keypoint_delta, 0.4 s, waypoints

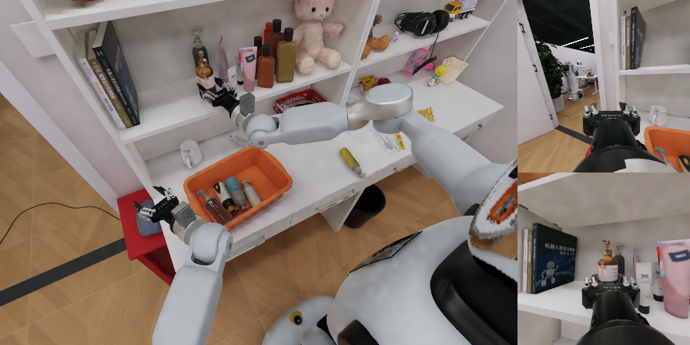R -187 472 770, -66 -13 74, 75 0 67, 59. L -352 629 401, -79 18 59, 61 7 79, 68. Camera 895, 0 79 61, 100 0 0

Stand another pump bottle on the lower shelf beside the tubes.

R463508534531499526471499473 L500500500503500503497500496
